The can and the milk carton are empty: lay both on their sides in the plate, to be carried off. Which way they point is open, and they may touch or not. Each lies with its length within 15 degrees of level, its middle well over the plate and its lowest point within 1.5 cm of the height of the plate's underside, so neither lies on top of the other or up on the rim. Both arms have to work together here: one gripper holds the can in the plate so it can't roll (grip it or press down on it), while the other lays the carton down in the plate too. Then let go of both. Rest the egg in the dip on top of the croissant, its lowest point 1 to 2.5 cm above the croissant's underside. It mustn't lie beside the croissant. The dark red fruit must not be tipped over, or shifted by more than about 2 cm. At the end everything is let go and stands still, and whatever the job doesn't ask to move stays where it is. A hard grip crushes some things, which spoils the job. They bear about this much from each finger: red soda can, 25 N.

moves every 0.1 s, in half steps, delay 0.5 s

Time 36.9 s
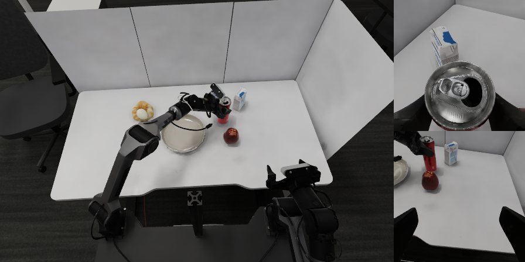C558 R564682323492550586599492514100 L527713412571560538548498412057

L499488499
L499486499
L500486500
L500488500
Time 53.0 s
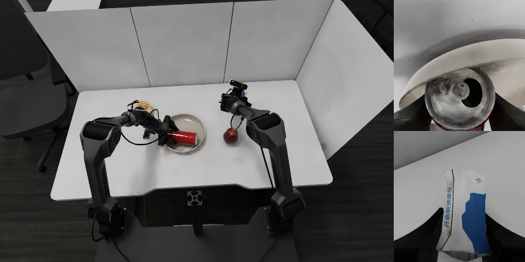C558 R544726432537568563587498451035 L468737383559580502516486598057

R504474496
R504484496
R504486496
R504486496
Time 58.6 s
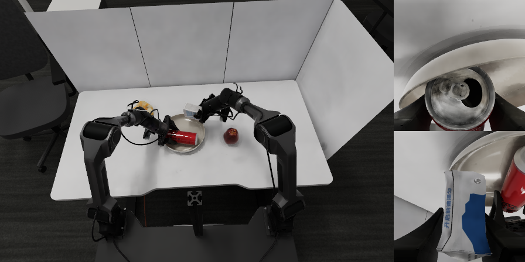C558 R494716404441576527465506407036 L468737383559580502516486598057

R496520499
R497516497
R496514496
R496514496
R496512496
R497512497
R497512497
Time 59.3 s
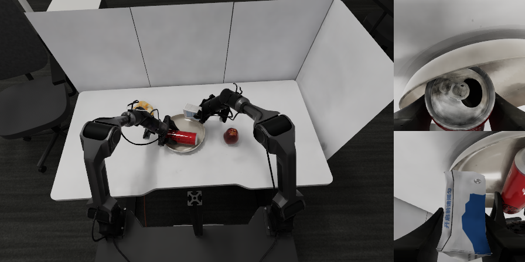C558 R494717404441576527464506407036 L468737383559580502516486598057

R497512497
R497512497
R497512497
R497512497
R496510499
R499508499
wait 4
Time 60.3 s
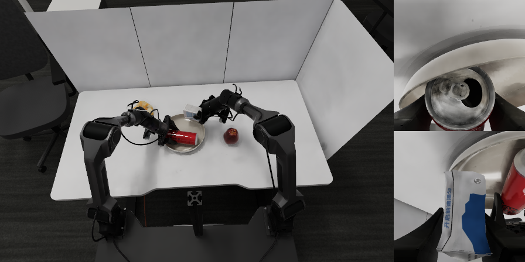C558 R493718404442577527464505407036 L468737383559580502516486598057

R494504497
R490506496
R487508496
R487508496
R486508494
R490508496
R489508494
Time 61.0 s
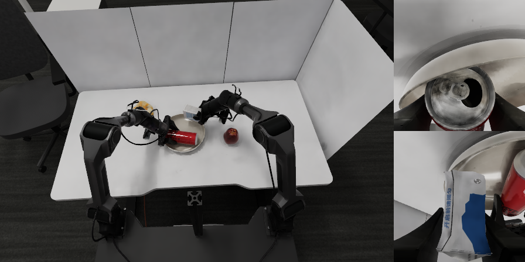C558 R493719404442577527464505407036 L468737383559580502516486598057

R487508496
R487508496
R487508496
R487508496
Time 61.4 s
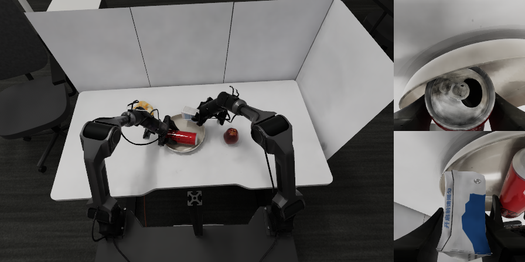C558 R491720403442577527464505407036 L468737383559580502516486598057

R489508494
R489508494
R489510494
R490510496
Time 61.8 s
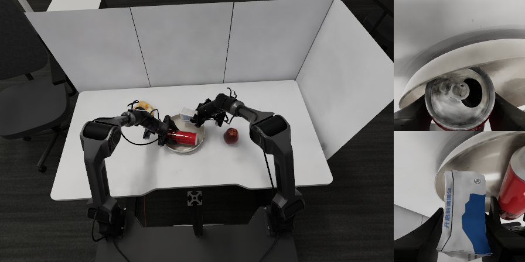C558 R489721402442577527464505407036 L468737383559580502516486598057

R492512497
R492514497
R493512498
R494512497
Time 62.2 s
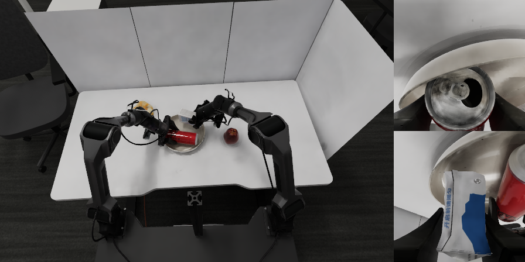C558 R487723401442577527464505407036 L468737383559580502516486598057

R494514497
R496512499
R496514499
R499516499
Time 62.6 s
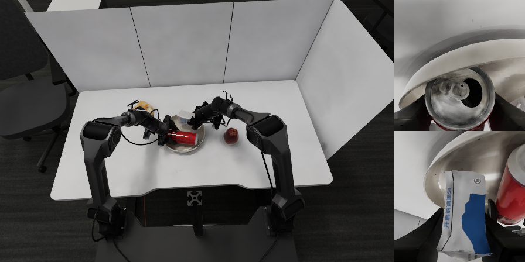C558 R486725401442577527463505407036 L468737383559580502516486598057

R499514499
R499514499
R500514500
R500514500
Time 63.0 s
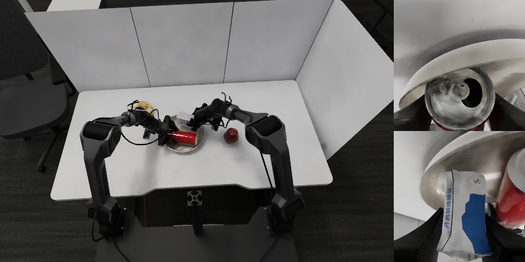C558 R485727400442577527463504407036 L468737383559580502516486598057

R500514500
R500512500
R500512500
R500512500
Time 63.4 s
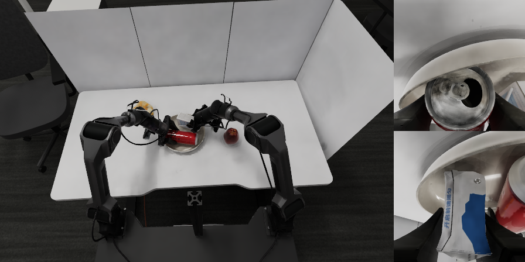C558 R485729400442577527463504407036 L468737383559580502516486598057

R500514500
R500516500
R501518499
R503522497
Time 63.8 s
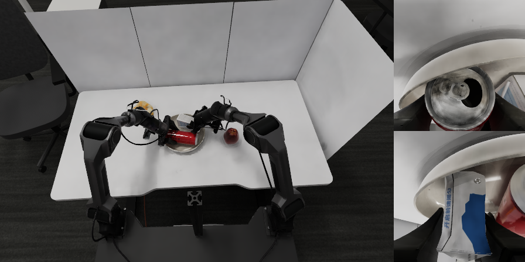C558 R485731400442577527463504407036 L468737383559580502516486598057

R503526497
R504530496
R500500500500500500500
R500500500
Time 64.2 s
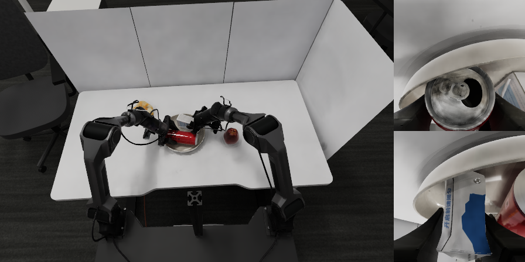C558 R485732401441576528463505407036 L468737383559580502516486598057

hold
hold
R501504499500498500518
R501502499501498499518
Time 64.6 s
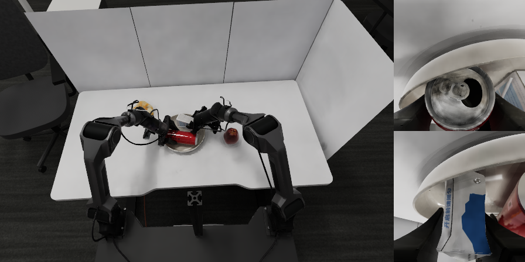C558 R484732401440575529463506407036 L468737383559580502516486598057

R501504499501498499511
hold
hold
hold
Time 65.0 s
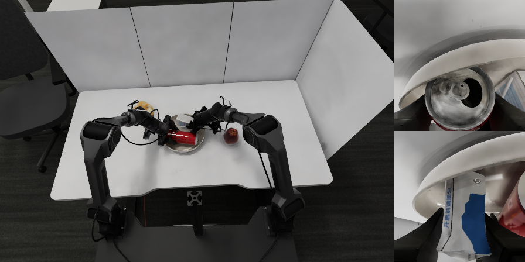C558 R484732401440575528462505408042 L468737383559580502516486598057

hold
L500500500500500500514
L500500500500500500514
L501498501500500500509
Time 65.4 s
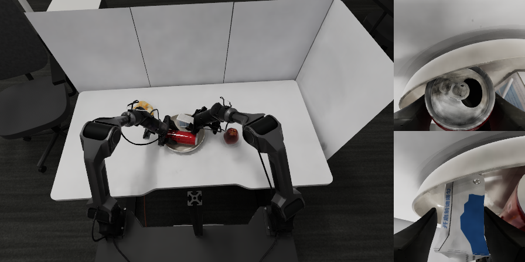C558 R485733401441575528462505407053 L468737383559580502516486598057

L501492501
L501494501
L501494501
R506488497 L496482501
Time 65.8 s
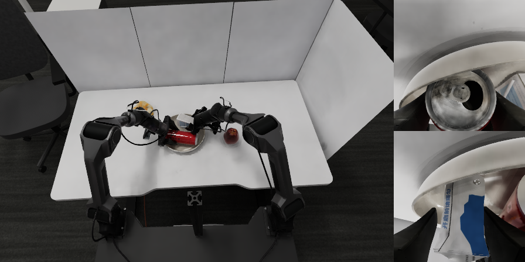C558 R485733401440575528463506407053 L468738383559581502515486598069

R511478494 L490472501
R521456490 L483450500
R527432490 L476428498
R533408488 L472402500
R537396486 L470386501
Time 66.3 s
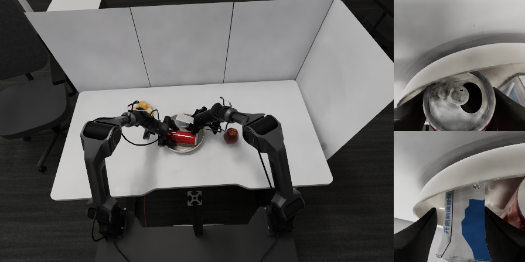C558 R485733401441575528463505407053 L468738383559581502515486598070

R538390482499500499540 L472378502503500497530
R538388482499500499540 L473376501503502497530
R533398485499500499532 L477386505504500499517
R528404489500500500513 L479396510506498500500
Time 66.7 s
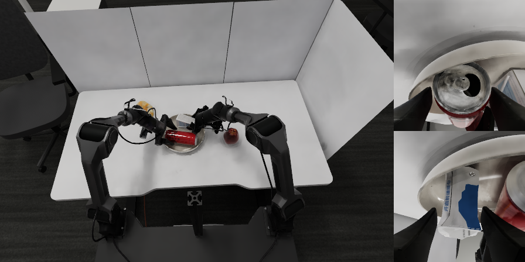C558 R487725399441575529462506408053 L464731382558581501516487598070

R518432496 L487428507
R514458500 L494456503
R508476503 L497474500
R507482504 L500478500
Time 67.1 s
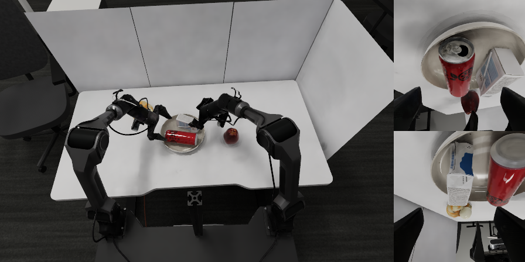C558 R492709396441575528463506407095 L459714383559581502516486598099

R507480504 L500478500
R507480504 L501478501
R507480504 L501478501
R507480504 L501478501
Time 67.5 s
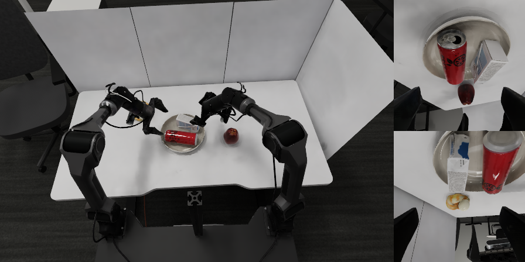C558 R494703395440575527463505407099 L457708384558581503515486598099

R507480504 L501478501
R507480504 L501478501
R506484506 L500480500
R503490503 L500486500
R501496501 L500494500
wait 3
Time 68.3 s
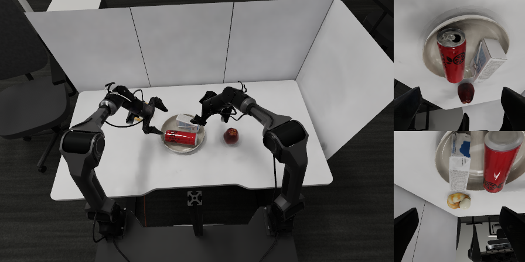C558 R494701396440575529463506407099 L457706384559581504515485598099

hold
hold
hold
hold
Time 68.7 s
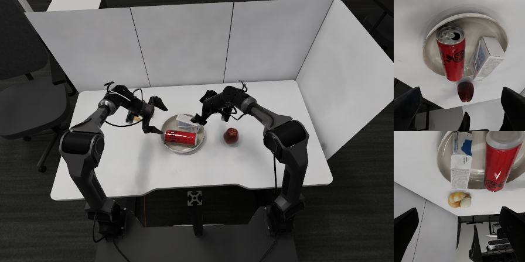C558 R494701396440575529463506407099 L457705384559581504515484598099

hold
hold
hold
hold
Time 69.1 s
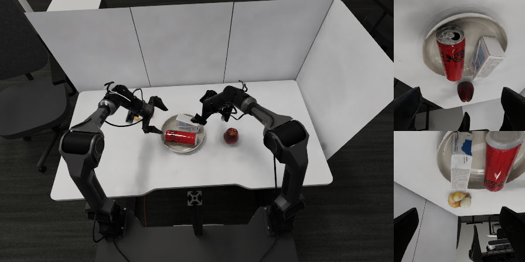C558 R494701396440575529463506407099 L457705384559581504515484598099

hold
hold
hold
hold
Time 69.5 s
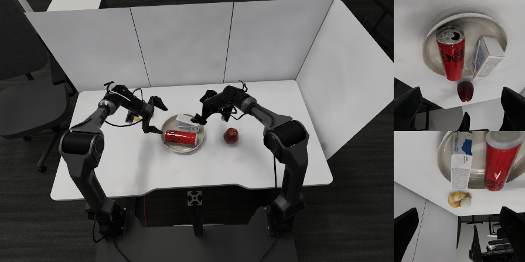C558 R494701396440575529463506407099 L457705384559581504515484598099

done
